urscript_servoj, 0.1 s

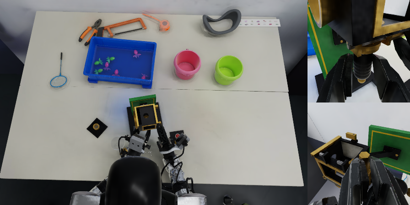R joints -7 -3 14 20 85 3 57, 280 -56 145, 79 33 52, 52 10 -85, 13. L joints -8 14 -42 -7 -4 -3 26, 287 -6 120, 94 -34 -2, -34 -94 -3, 25. Camera 24 -32 1079, 35 0 -94, 2 -100 1
servoj([-0.1201, -0.0506, 0.2446, 0.3488, 1.4764, 0.0446, 1.0013]) # right
rq_move(215) # right
servoj([-0.1451, 0.2470, -0.7410, -0.1180, -0.0774, -0.0543, 0.4535]) # left
rq_move(179) # left

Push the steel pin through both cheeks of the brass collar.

servoj([-0.1200, -0.0506, 0.2446, 0.3496, 1.4765, 0.0457, 1.0003]) # right
rq_move(169) # right
servoj([-0.1469, 0.2461, -0.7416, -0.1186, -0.0774, -0.0575, 0.4531]) # left
rq_move(135) # left
